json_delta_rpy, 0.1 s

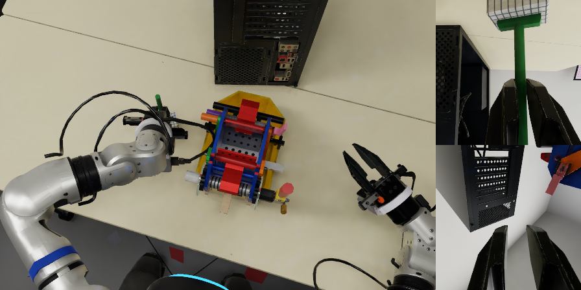R 368 -171 224, 55 83 11, -82 56 -12, 17. L 382 180 131, 73 22 -64, -28 96 1, 9. Camera 81 -28 942, 31 10 -95, 30 -96 0

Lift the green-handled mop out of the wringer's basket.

{"left": {"position": {"x": -0.1, "y": 1.2, "z": -0.2}, "grip": 0.00}}
